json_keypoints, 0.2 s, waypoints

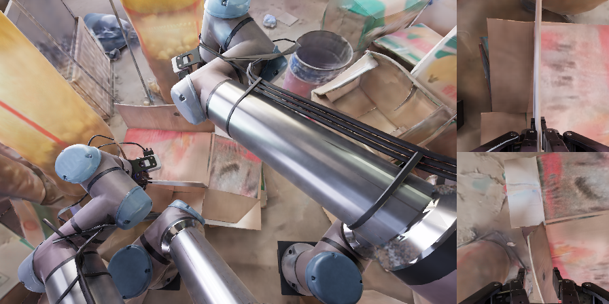R 518 99 476, 18 28 -94, -96 25 -11, 40. L 261 299 310, 18 -2 -98, 98 -4 18, 5. Camera 82 0 945, 42 3 -91, 3 -100 -1
{"right": {"points": [496.2, 64.9, 588.9, 546.6, 91.7, 479.1, 488.7, 106.5, 472.6]}, "left": {"points": [240.0, 300.8, 427.9, 273.7, 298.5, 312.1, 248.7, 299.4, 307.6]}}

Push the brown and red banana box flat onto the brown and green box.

{"right": {"points": [478.1, 56.8, 585.6, 537.4, 84.7, 480.8, 481.3, 101.7, 470.5]}, "left": {"points": [239.8, 306.8, 406.3, 270.5, 304.1, 289.9, 250.8, 304.9, 286.4]}}
